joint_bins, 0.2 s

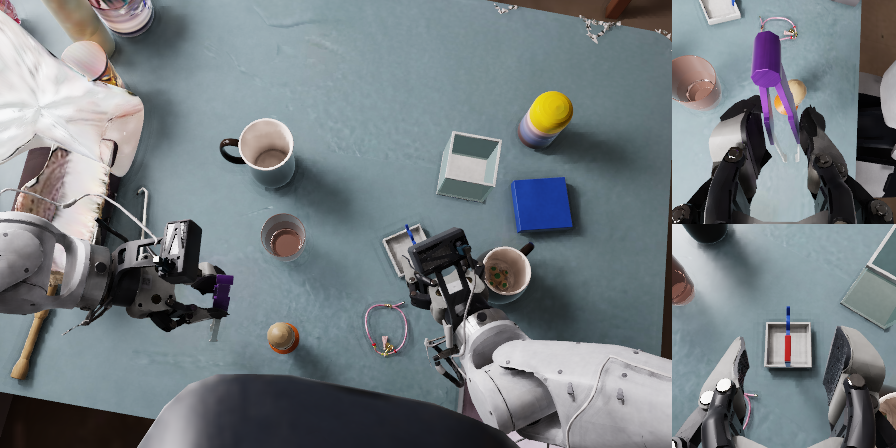R joints 8 -45 -55 -120 12 37 -27, 388 -100 119, 70 47 -54, 56 -83 -1, 63. L joints 29 -10 2 -115 38 -38 1, 268 162 176, 5 -84 -54, -97 -17 19, 25. Camera 189 -6 1039, 23 4 -97, 17 -99 0

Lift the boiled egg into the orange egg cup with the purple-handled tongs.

128 128 128 128 128 128 128 136 121 134 126 121 91 137 86 43
